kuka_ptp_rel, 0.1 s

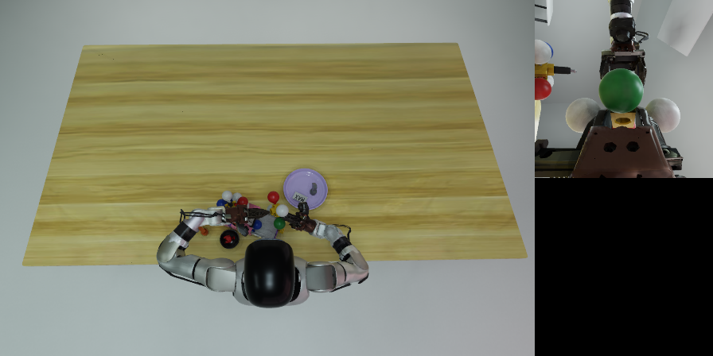R joints -10 -49 39 -1 110 34 58, 210 -35 253, 25 88 41, -27 -34 90, 25. L joints -28 71 -31 -22 42 -46 -1, 213 23 274, 15 -94 -30, -26 -32 91, 40. Camera -25 -7 1230, 36 2 -93, 1 -100 -2

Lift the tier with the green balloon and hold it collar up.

R: GRIP(0.0)
L: PTP_REL {A1 -0.37, A2 -1.64, A3 -0.82, A4 -0.39, A5 0.11, A6 1.30, A7 -1.53}
L: GRIP(39.6)
